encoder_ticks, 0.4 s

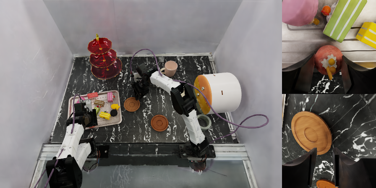R joints 37 130 108 -49 -24 5, 342 36 46, -1 49 -87, 58 -71 -41, 30. L joints 9 48 22 -35 0 -1, 175 331 21, 48 8 -87, 16 -99 0, 46. Camera -168 -4 953, 51 2 -86, 0 -100 -2
2474,3531,3277,1486,1775,2102,30,2150,2599,2295,1653,2046,2034,46

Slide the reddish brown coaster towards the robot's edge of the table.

2478,3538,3244,1536,1780,2111,30,2150,2601,2295,1654,2046,2034,1
